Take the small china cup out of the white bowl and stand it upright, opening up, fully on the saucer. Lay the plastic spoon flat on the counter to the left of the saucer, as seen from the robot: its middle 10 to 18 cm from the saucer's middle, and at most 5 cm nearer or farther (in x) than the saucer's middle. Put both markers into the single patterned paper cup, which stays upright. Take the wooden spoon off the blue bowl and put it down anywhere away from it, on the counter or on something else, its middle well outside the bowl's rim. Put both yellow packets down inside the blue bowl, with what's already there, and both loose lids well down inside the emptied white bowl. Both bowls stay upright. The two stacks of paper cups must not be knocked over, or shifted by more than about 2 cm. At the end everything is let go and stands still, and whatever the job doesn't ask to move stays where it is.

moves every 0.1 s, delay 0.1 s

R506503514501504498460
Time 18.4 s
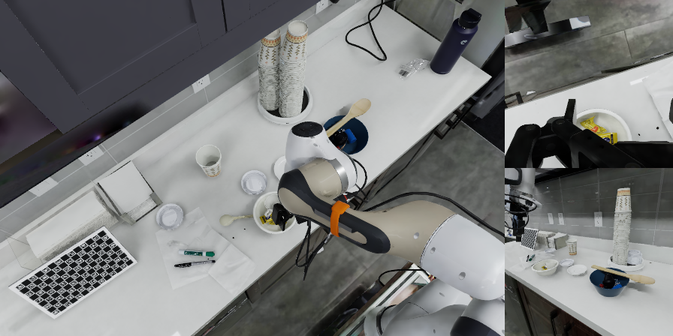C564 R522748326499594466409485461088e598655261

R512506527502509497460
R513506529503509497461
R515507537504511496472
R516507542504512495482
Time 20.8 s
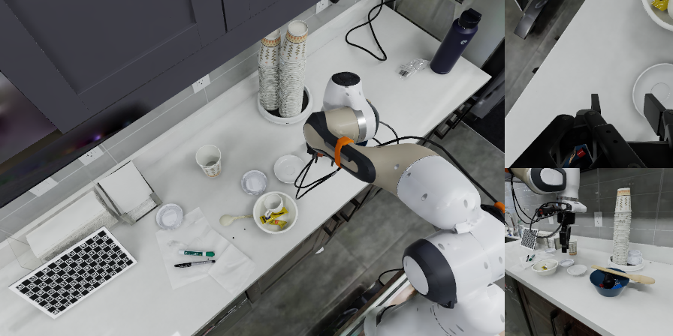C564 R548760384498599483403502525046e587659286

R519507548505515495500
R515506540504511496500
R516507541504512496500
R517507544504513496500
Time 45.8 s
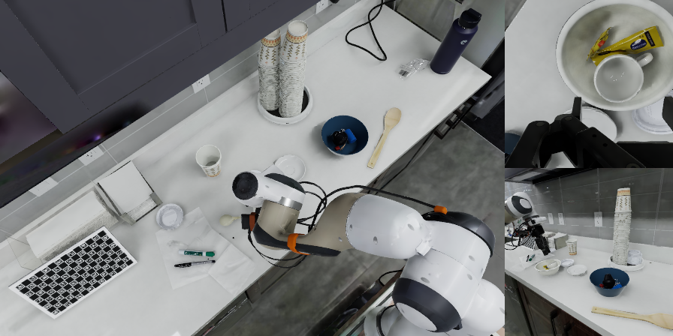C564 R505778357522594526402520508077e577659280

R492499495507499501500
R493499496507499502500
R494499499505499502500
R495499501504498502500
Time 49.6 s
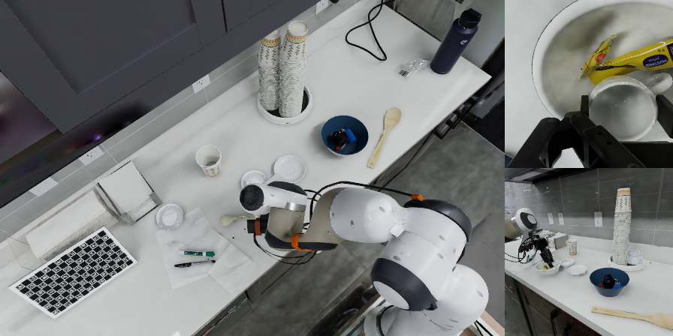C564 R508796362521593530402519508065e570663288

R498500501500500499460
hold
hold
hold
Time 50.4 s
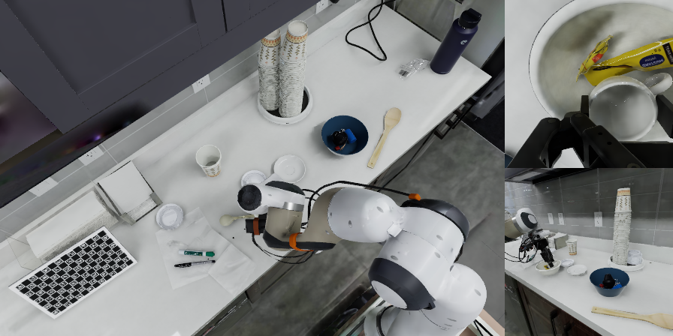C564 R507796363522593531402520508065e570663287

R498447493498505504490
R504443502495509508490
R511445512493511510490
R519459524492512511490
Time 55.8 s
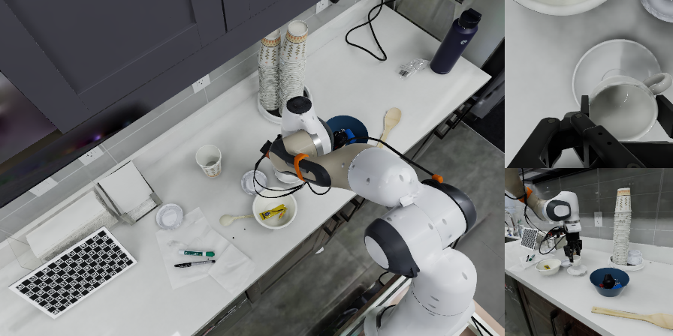C564 R522786395500600499426501567065e573668301

R497525507502508500490
R496524507501505500490
R496522507501503499490
R496516508501503499490
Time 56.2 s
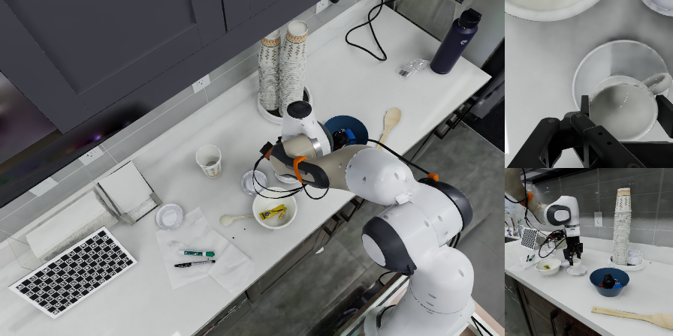C564 R522791394500600499431501572065e573669302

R496510508502503500490
R496507509502502500524
R496505509502502500524
R497505508502502500524
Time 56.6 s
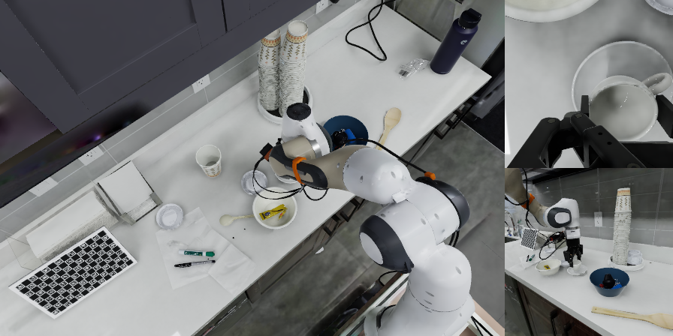C564 R522793395500600498431501573072e572670303

R497505508502502499516
R497506506501502499507
R497506505
R497504505
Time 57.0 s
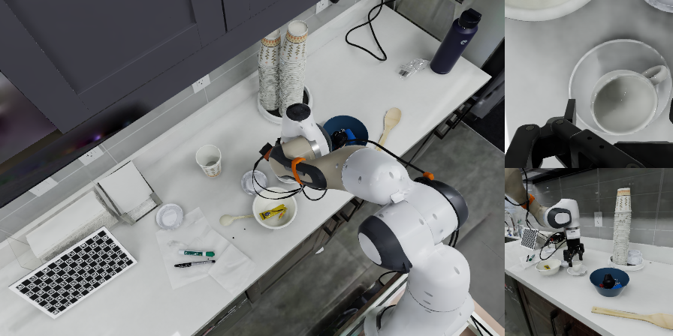C564 R522794395500600500433500574088e571671304

R498502504
R499500503
hold
hold
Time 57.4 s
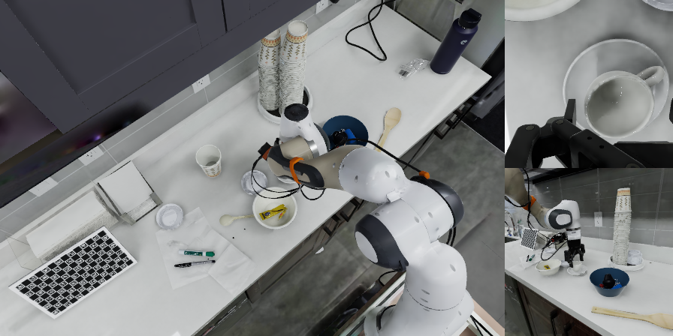C564 R521794397500600500433500574088e570671305

R501498499
R501485498
R501471498
R499464489499502500460
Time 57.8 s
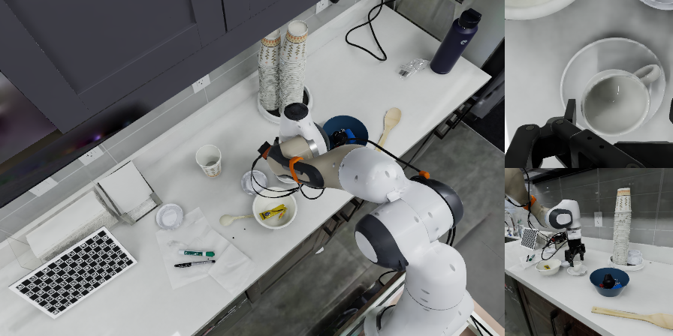C564 R521793398500600501433499574088e570671304

R496461479499504500460
R492468465499506499460
R489477454499507499461
R489486446499508499471
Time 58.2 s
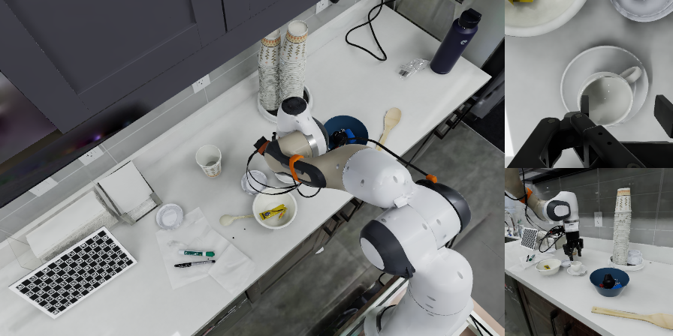C564 R517784395499600501437498577060e572668300

R491493443499508498481
R492495443500508498491
R493496444500508498500
R498496457501506498500
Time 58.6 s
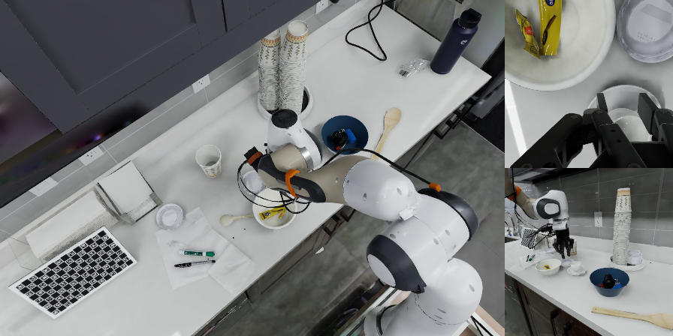C564 R510783381499600499444501583036e572665294

R497498458502505499500
R496499460503506499500
R495500460503506499500
R496500462502505499500
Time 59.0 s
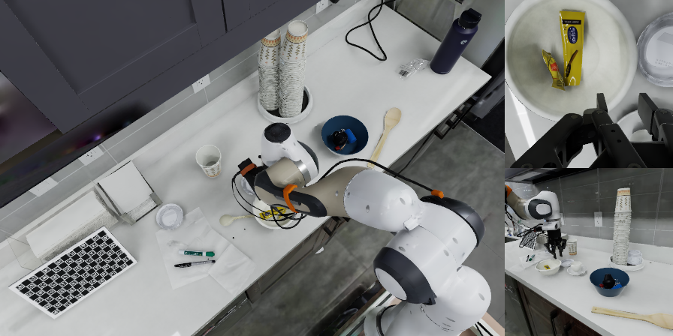C564 R506783370499600498450502587036e574663289

R500499472502503499500
R502498478503502499500
R503498481503502500500
R503499482503501500500
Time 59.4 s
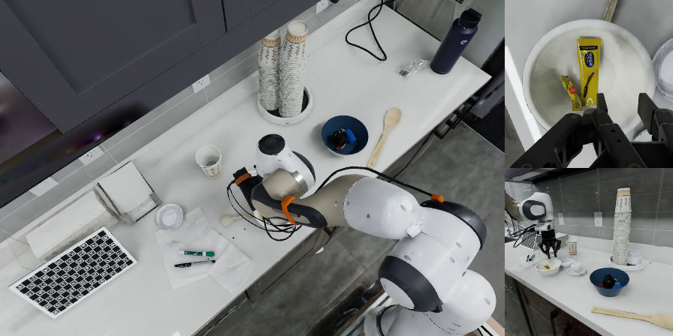C564 R503784362500600498455502589036e574661286

R503499482503501499500
R503498483
R503498484503501499500
R503498485
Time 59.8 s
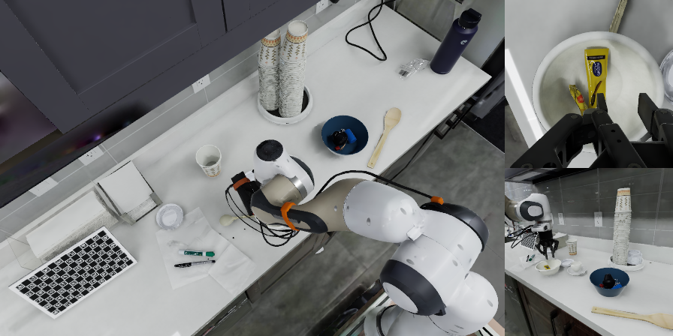C564 R501784358500600498457502590036e575661285

R504498486
R505498488502500500500
R506497491
R507497493
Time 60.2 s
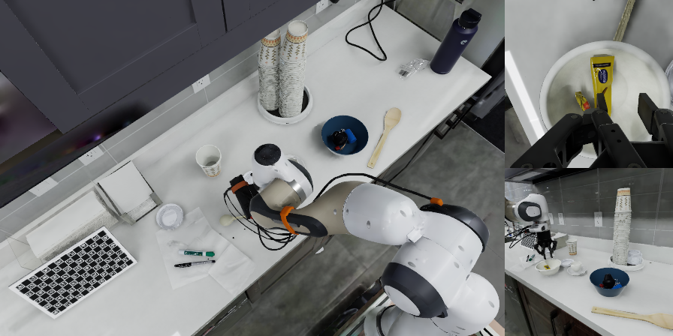C564 R501785356500600498458502591036e575661284

R507497493
R507497494
R506497494
R506496495
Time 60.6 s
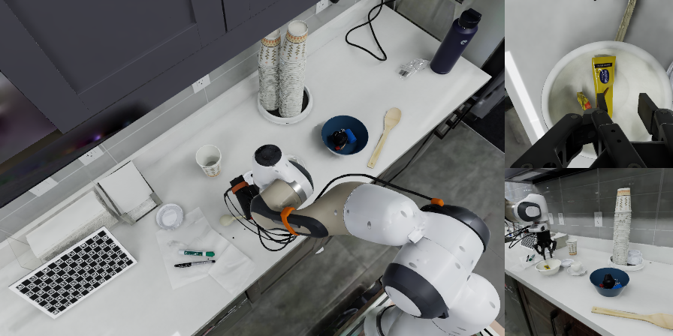C564 R501785355500600498458502591036e575661284

R505497496
R504498499
R503500501
R501501502
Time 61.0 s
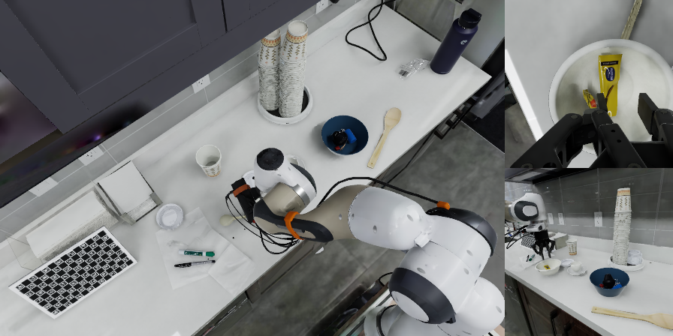C564 R502784354500600500458500591036e577660282

R499501502
R498501502
R498501501
R498501501
R498501502
R498501502
R498501502
R498501502
R498501502
R498501502
R499501502
hold
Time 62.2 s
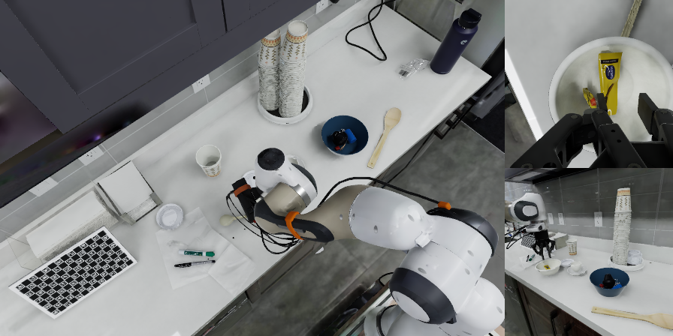C564 R502784354500600500458500591036e577660282

hold
hold
hold
hold
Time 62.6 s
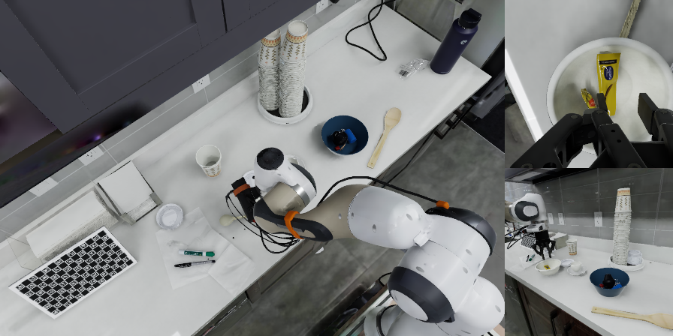C564 R502784355500600500458500591036e576660283

hold
R499514497500499500500
R498529495500497500500
R497541494500497500500
R498549493500496500500
R500546494500497500500
R501539496
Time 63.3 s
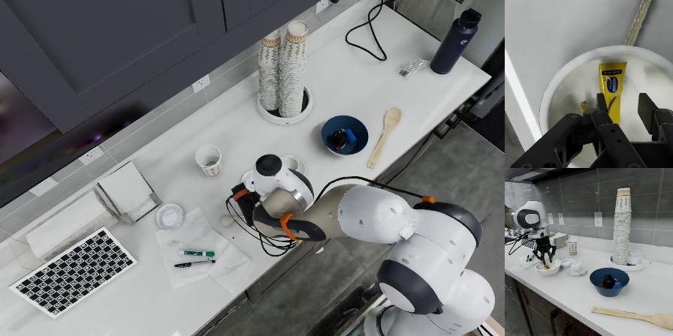C564 R501794354500600500457500590036e572662287

R501527497
R501518497
R501508497
R501503497
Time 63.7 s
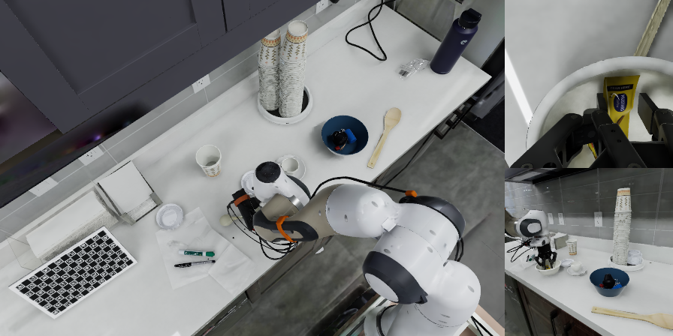C564 R501804354500600499457501590036e568665291

R502501497
R502501497
R502501497501498500465
R502501497501498500465
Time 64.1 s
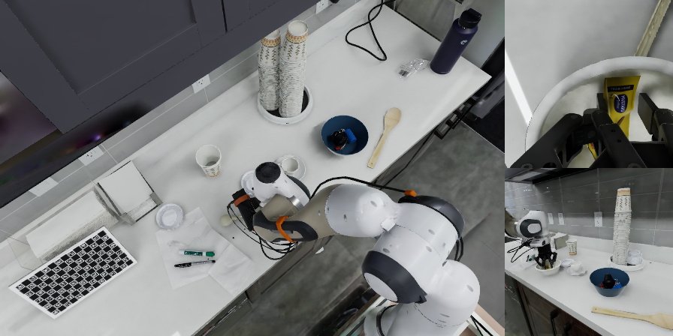C564 R501804354500600500456500590032e568665291

R502501497501498500468
R502501496500498500472
R502501496500499500473
R502500496500499500473
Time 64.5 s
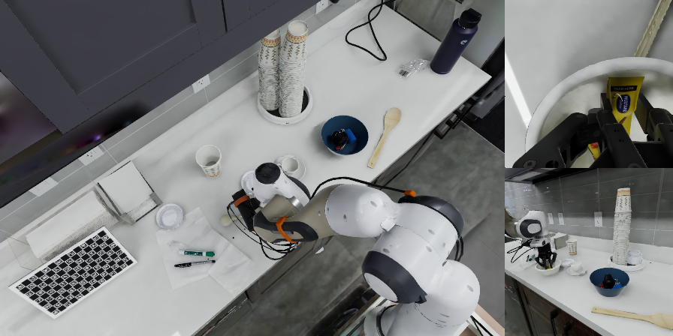C564 R501804354500600500456500590028e568665291

R502500496
R502500497
R503500497
R503500498
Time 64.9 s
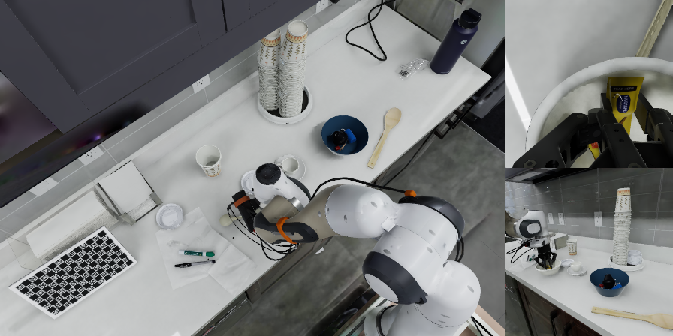C564 R501804353500600501455499589028e568665290

R502489498
R502477499
R503463501
R505450504500500500490
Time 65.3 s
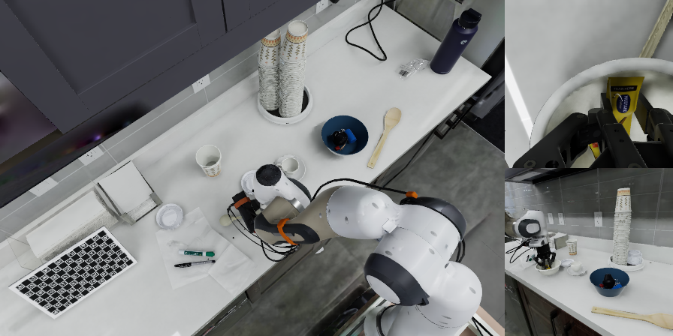C564 R501802352500600501454500589028e570664289

R517446515500498500490
R529447525499497500490
R537458532499497499490
R540468535499497500490
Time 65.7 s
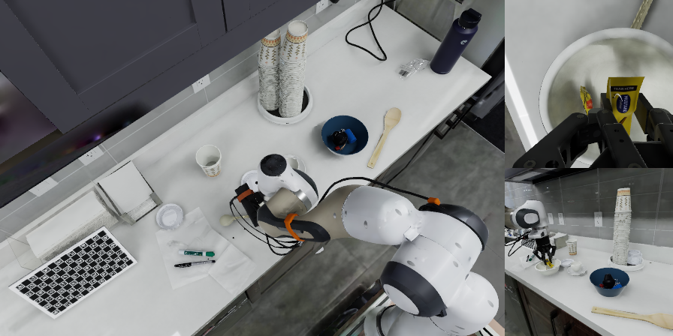C564 R507789357500600501452499588028e576661285

R538476535499497500490
R526484524
R525486524498498500490
R525486525498497500490
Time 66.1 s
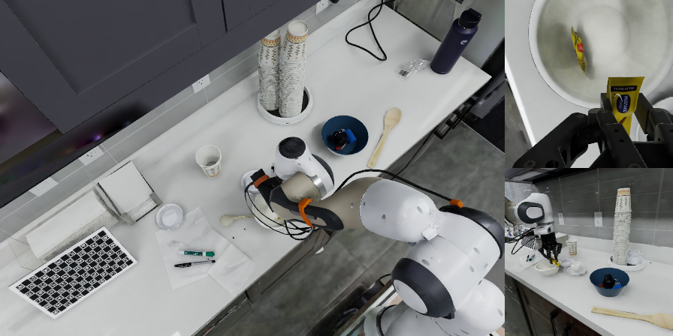C564 R518785366500600502449498586028e580659284

R530485530498497500490
R523485526
R524485528498498501490
R525485529498498501490
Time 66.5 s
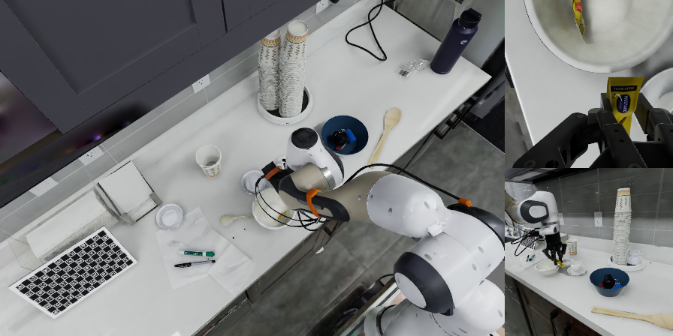C564 R526784372501600502447499584028e582659285

R529486533498498501490
R522487528
R523488529498498501490
R524490531497498501490
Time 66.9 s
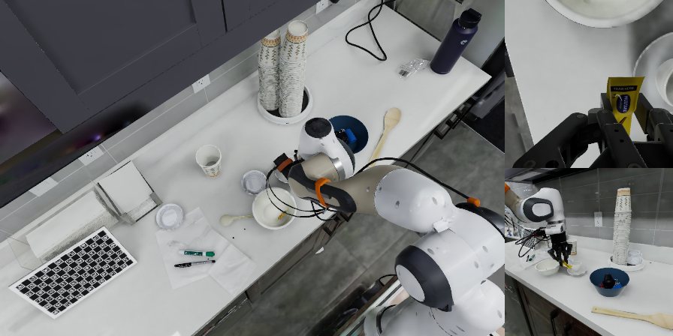C564 R535783379501600502444499583028e583659286

R528491535497497501490
R521493531497498501490
R522494533498498501490
R523495534498498501490
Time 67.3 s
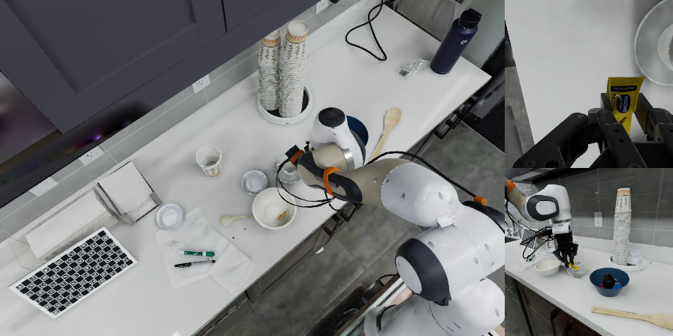C564 R545781387501600502441499581028e584660288

R527495538498498501490
R521495532497499501490
R522495533497499501490
R524495535497498501490
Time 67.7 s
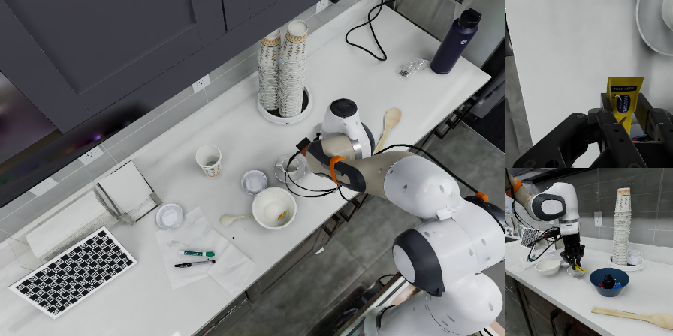C564 R553781393501600502439499580028e585661291

R528495539498497501490
R521495533498498501490
R523496534498498502490
R522496533497498502490
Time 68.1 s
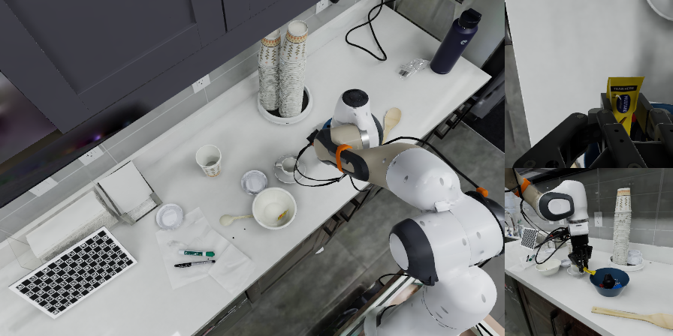C564 R562781401502600502437499578028e584663295

R523495534497498502490
R522495533498498501490
R513496526
R509495523
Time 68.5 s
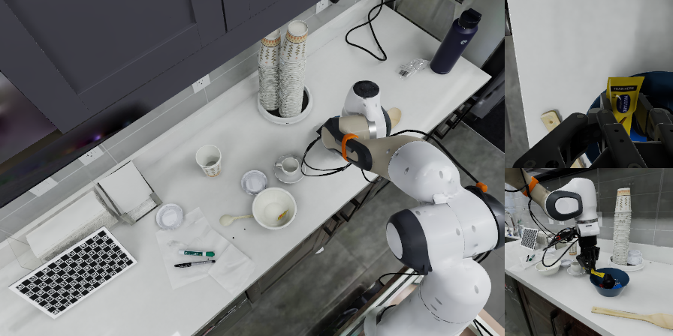C564 R569781407502600502435500576028e585664299

R506495520498499502490
R507493519498500502490
R508493518498500502490
R507494517498500502490
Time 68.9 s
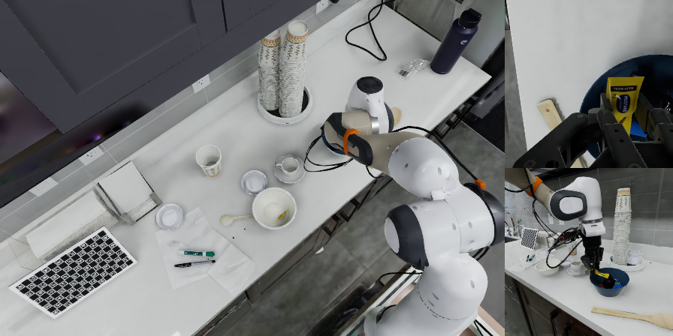C564 R573780411502600502434500575028e584666301

R506494517498500502490
R505494517498500502490
R505494517498500502490
R503495515498500502490
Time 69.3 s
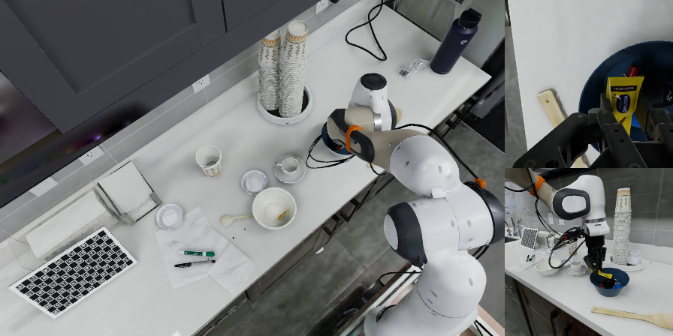C564 R575780413502600502434500575028e585666302

R501496512498500502490
R499496511498500502490
R498496510498500502490
R498495509498501502490
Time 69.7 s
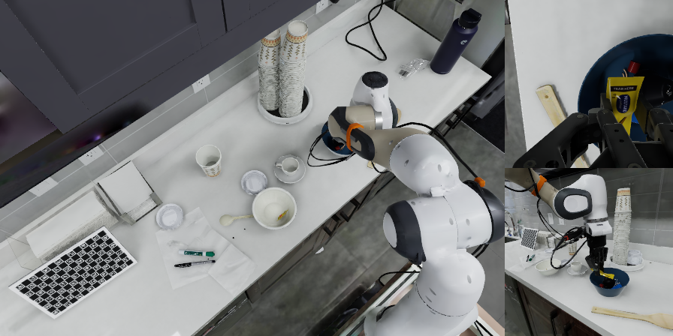C564 R576780414502600502433500574028e585667303

R498495509498501502490
R499495509
R499497508
R499498505
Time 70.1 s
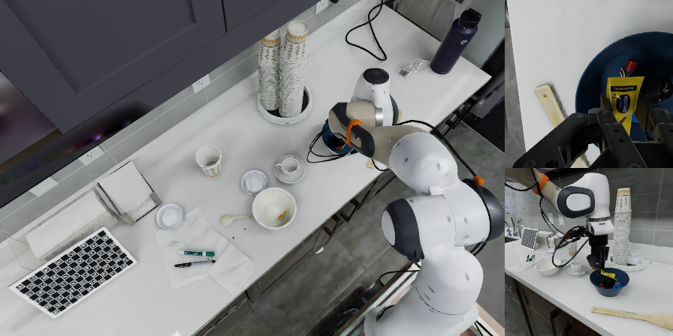C564 R576779415501600500434500575028e584667304

R498500502
hold
hold
hold
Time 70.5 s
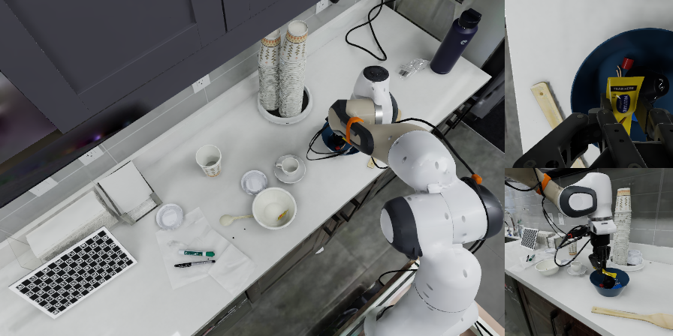C564 R575779416501600500434500575028e584668306

hold
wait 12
R500513498
R501527497
R500535499
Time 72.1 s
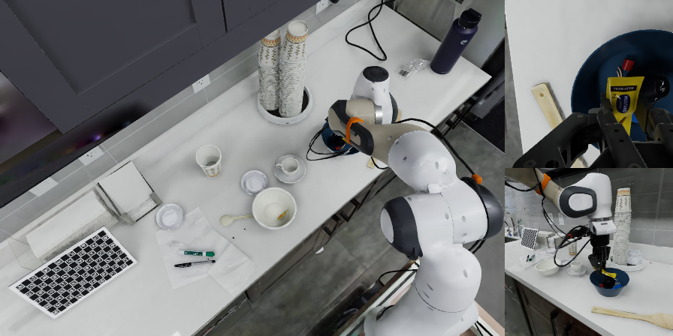C564 R575780415500600499434501575028e584669306

R500539502
R500534506
R500527507
R501517508
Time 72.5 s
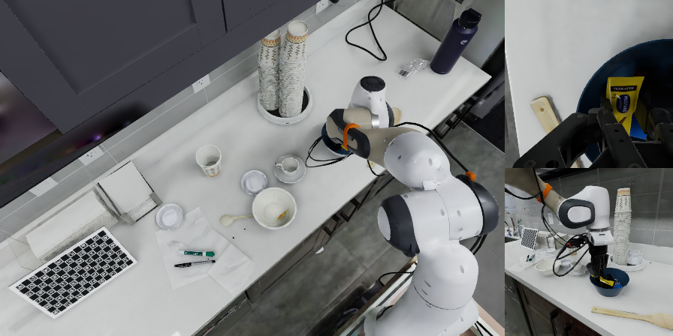C564 R575789414501600499434501575028e583670308

R501510508
R500506508502499501514
R500505508502499501510
R500505508502499501510
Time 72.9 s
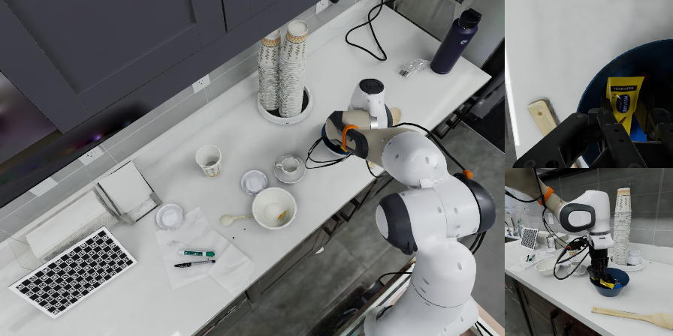C564 R575791414501600499434501576031e583671309

R500506506
R500505504
R500504503
R500501502
